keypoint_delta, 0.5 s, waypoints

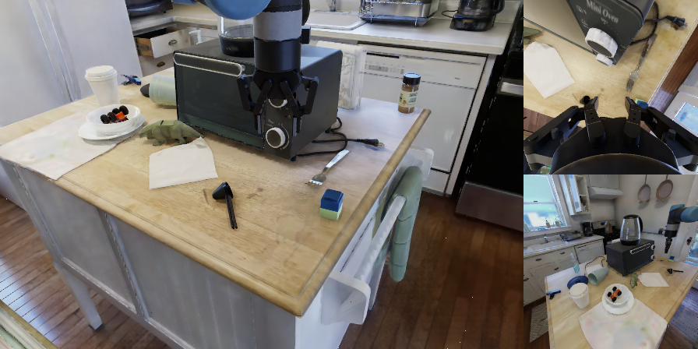R 20 272 573, -1 100 0, 98 1 -21, 53. Camera 411, -2 55 84, 100 4 0

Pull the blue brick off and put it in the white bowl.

R586559415503501511497501491
